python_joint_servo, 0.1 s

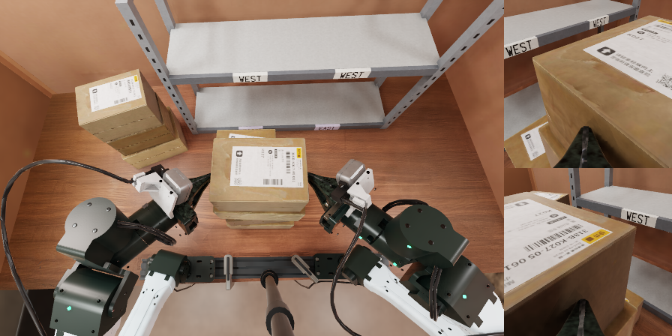R joints 44 32 49 -31 -1 2, 176 -86 360, 71 68 -20, 68 -73 -6, 0. L joints -14 31 51 -38 31 7, 177 106 367, 67 -70 -25, -72 -70 1, 0. Camera 50 10 786, 33 3 -94, -2 -100 -4
right.servo_j([0.768, 0.552, 0.863, -0.541, -0.013, 0.042])
right.gripper.move(0.000)
left.servo_j([-0.251, 0.532, 0.895, -0.660, 0.541, 0.123])
left.gripper.move(0.000)

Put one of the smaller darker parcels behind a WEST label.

right.servo_j([0.809, 0.579, 0.856, -0.501, -0.080, 0.046])
left.servo_j([-0.292, 0.545, 0.884, -0.647, 0.601, 0.095])
